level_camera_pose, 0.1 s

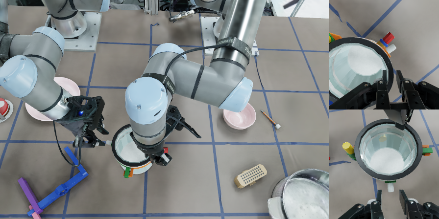R -152 674 287, 41 91 -6, -16 1 -99, 34. L -4 669 228, 2 100 -2, 75 -3 -67, 20. Camera 801, 5 86 50, 100 -5 0
R462668322541591494484501401034 L499667307502600498575497433020

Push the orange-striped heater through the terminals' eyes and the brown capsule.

R462669322541591494484501401034 L499667307501600498575498433019
